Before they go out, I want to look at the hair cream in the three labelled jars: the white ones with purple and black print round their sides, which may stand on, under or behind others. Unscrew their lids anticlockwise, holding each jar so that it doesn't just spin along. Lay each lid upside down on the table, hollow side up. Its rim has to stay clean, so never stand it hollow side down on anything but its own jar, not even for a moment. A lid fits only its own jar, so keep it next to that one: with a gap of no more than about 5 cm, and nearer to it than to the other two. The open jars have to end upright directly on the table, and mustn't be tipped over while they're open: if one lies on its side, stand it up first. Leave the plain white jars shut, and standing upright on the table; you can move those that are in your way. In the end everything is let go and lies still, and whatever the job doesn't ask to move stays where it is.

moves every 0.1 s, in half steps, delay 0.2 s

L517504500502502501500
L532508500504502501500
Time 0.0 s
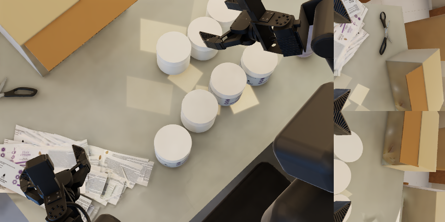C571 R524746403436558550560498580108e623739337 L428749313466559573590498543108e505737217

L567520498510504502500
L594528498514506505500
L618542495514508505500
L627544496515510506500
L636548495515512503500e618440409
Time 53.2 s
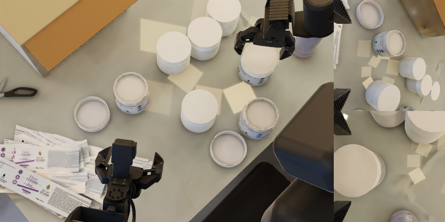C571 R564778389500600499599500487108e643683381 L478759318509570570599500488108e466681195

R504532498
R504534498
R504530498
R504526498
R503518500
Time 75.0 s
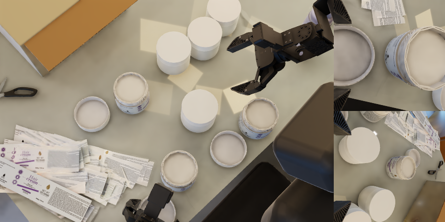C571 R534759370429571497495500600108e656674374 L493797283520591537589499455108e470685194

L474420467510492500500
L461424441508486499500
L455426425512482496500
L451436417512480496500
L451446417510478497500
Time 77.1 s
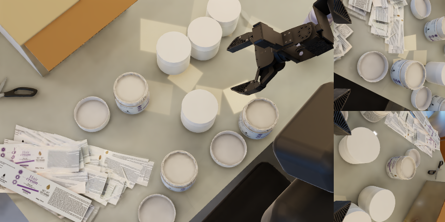C571 R534759370429571497495500600108e656674374 L477766262513582556597502475108e476636193

done
